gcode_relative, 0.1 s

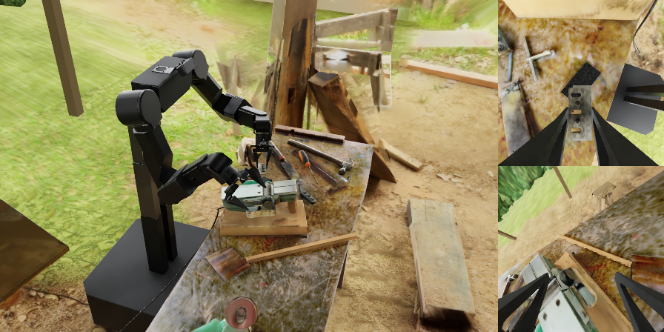R 441 -236 201, 80 -1 -61, -32 -86 -40, 99. L 342 150 55, 17 -48 -86, -94 -34 1, 34. Camera 862 -1469 1219, -28 78 -56, 94 34 0

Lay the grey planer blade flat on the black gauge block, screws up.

T2 G91 G1 X1.4 Y-1.3 Z-0.3 A0.2 B0.0 C-4.3 S0.0
